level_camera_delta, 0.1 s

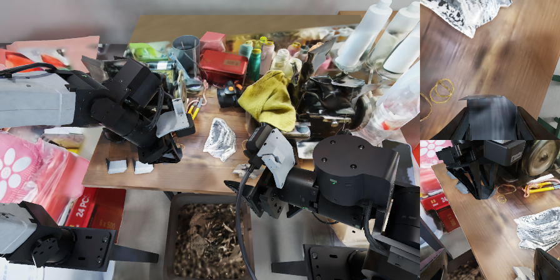R 44 366 156, -74 47 48, 55 0 84, 70. L -106 452 239, 44 90 1, 30 -13 -95, 37. Camera 515, -3 86 52, 100 4 0

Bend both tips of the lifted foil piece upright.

R502509499499501498501 L493523497512517503496
